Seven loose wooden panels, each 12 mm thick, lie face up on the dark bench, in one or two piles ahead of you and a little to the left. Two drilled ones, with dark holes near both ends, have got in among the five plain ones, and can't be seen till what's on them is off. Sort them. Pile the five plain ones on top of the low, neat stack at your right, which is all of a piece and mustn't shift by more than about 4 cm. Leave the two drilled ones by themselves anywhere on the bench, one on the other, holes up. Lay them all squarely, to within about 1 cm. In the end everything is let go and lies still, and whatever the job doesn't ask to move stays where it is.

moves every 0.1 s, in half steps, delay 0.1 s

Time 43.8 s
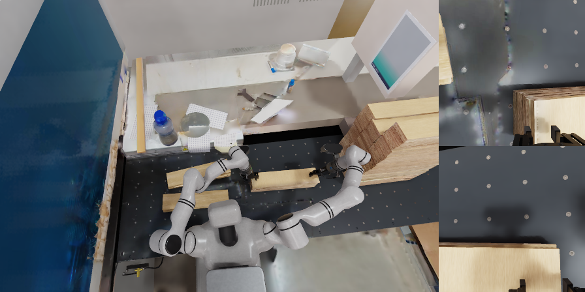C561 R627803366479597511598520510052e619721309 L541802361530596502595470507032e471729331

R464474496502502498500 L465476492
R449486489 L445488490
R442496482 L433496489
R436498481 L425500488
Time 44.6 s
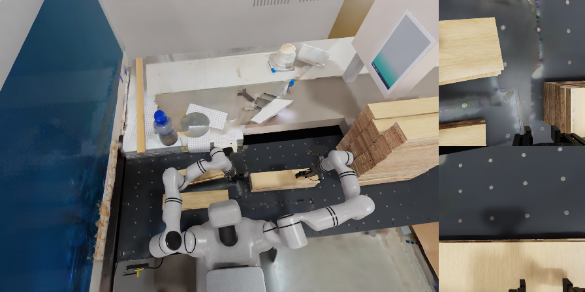C561 R604798362480597512598519509052e623715299 L519798356530595502595470506032e448734334

R435498487 L429500487
R435498487e500502500 L429500487
R433498487e500506504 L427500486
R431500487 L427500486
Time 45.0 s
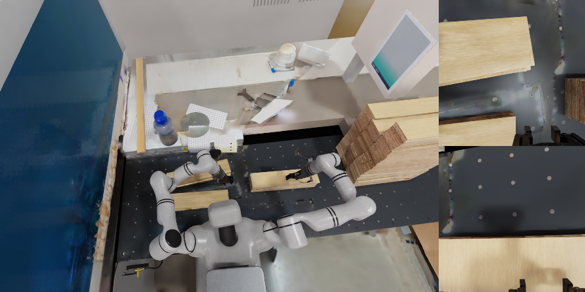C561 R591798359480597512598519508052e623714298 L505798353530595502595470507032e435737332

R429500487 L429500487
R429498489 L427500484
R429498489 L427500484
R429498489 L427502486
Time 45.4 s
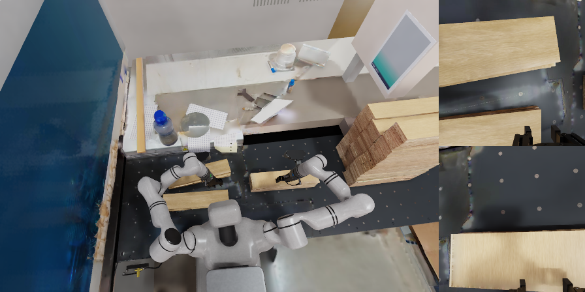C561 R577798356480597512598519508052e622714301 L491798350530595502595470506032e422739327

R427498488 L427502486e451514467
R427498488 L427500484e454514463
R427498488 L427502482
R429498489 L427502484
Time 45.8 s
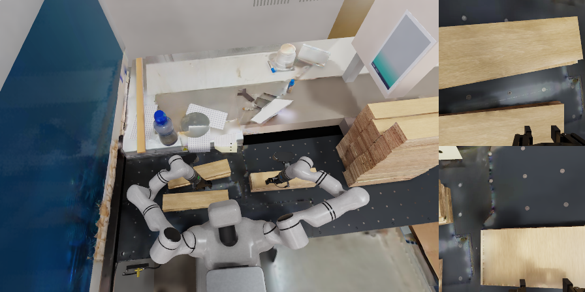C561 R563798353480597512598519508051e619715309 L476798348530595502595470506032e412741320

R427498488 L427502484500498502500
R425498488e468524559 L427502484
R425498486e462526560 L427500484
R423498486 L425502484
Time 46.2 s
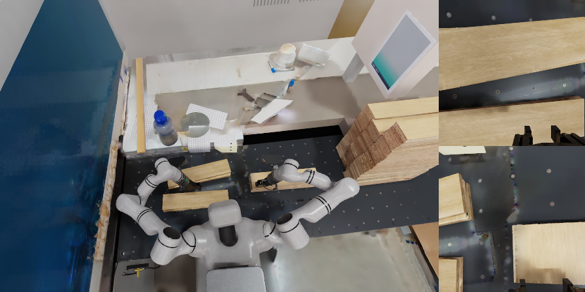C561 R549798351481597512598519507051e613718319 L462798345530596502595470506032e402741311

R425498486 L427502484
R425498486 L427502482
R425498484 L427502484
R425498486 L427502482
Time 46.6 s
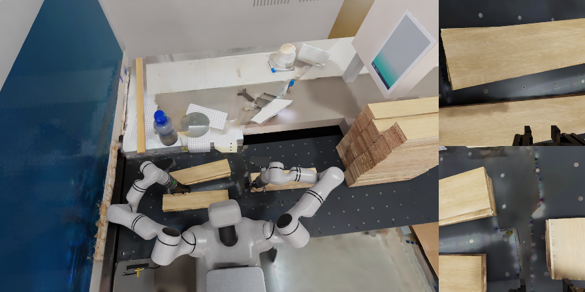C561 R535799348481597512598519507051e603720331 L448798342529596503595471505032e395740301

R425498486 L427502482
R427508484 L429512483
R429518485 L431520485
R435530485e431540529 L437534486
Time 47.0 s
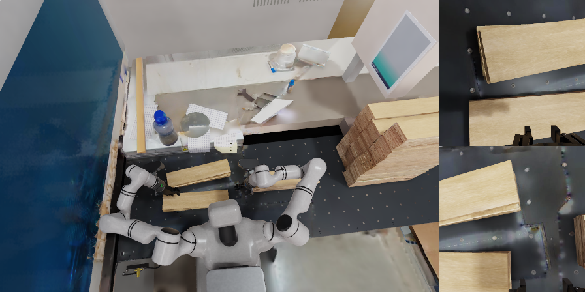C561 R521800345480597512598519508051e589723340 L434800339529596502595471505032e391740292

R439538486e435546522 L441542488
R448544483 L451544487
R455540487 L463542490
R467528491 L477530494
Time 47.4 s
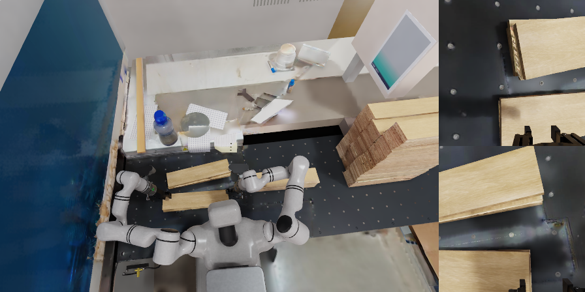C561 R511808343481597513598518509051e578730345 L422807337529596503596471506032e389742285

R475522493 L483524494
R477520494 L484522496
R479518494 L484522494
R483514494 L488516497
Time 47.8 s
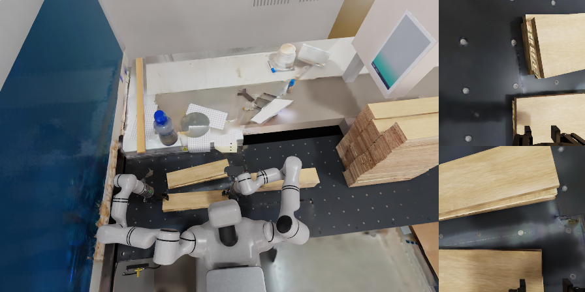C561 R506812342480597512598519509051e573734345 L418812336529596502596471506032e389743283

R486512497 L490514497
R488510497 L492512497
R488508499 L494512497
R488508499 L494512497
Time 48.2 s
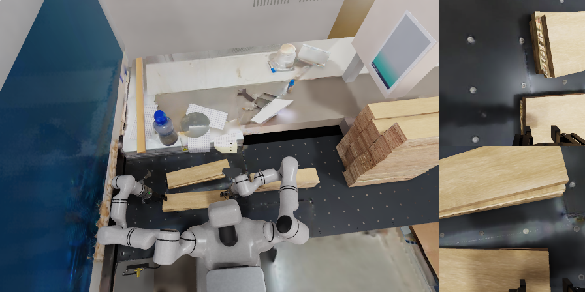C561 R504815341480597512598519509051e570736345 L415814335529596502595471507032e390744282

R488510497 L492512497
R492506497 L494508497
R494502497 L500504498
hold
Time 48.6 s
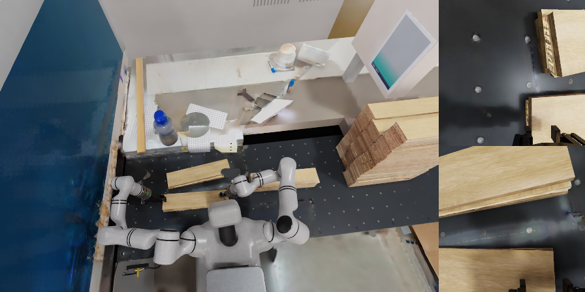C561 R502816341480597512598519509051e569737345 L414816335529596502595471507032e390745281

hold
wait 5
R500510500 L500510500
R502522500 L500520502
R502524498 L500522500
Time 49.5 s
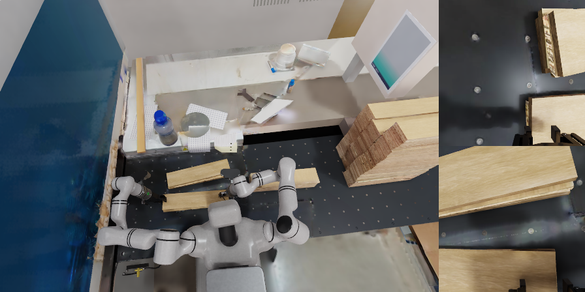C561 R502817341480597513598519510051e568737345 L414817335529596502595471507032e390745281

R502520498 L500520500
R490512499 L510512501
R482506498 L520504502
R476500498500500502500 L524500502500502498500
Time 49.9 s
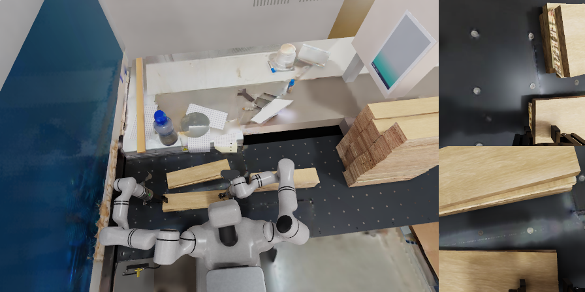C561 R501821341480597512598519509051e568740345 L415821335529596502595471507032e391747281

R476498498500500504500 L524498502500504496500
R482490498 L518490504
R484486496 L518484502
R484472496 L516470504
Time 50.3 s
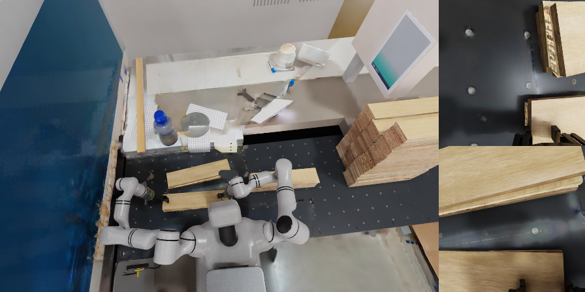C561 R500821341481597512598518509052e565739345 L417821335529596501596471507033e391747282

R484460500499498506500 L516460506
R484468502501498506500 L515470508
R484484500501500506500 L516486506
R484492498499500506500e500508498 L516494504
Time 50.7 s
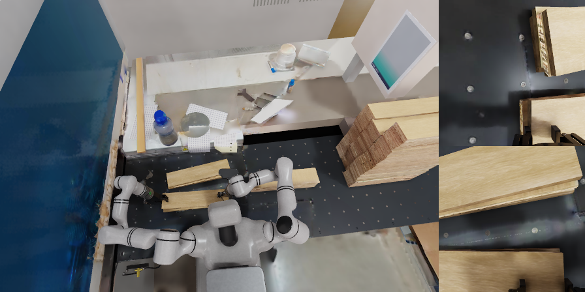C561 R500816341481597512598518508052e565737346 L417816335529596501596471507033e390745282

R484492500499498506500 L516494504
R482494500 L516494504
R482494498 L514494503
R482494498 L514494503
